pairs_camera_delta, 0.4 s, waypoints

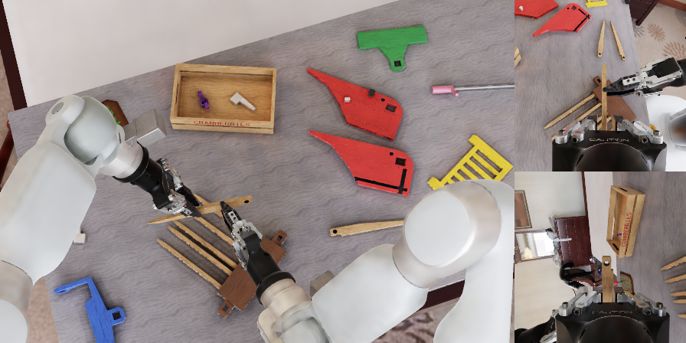R -58 66 1222, -48 -68 56, 3 62 78, 17. L -108 65 1214, 50 44 75, 23 76 -60, 24. Camera 1458, 0 -33 -95

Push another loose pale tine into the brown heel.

R: position x=+0 y=+0 z=+0 rotation rx=+0.0 ry=+0.0 rz=-0.1 grip=-17 | L: position x=+1 y=+2 z=+3 rotation rx=-0.8 ry=-0.5 rz=-0.2 grip=-24
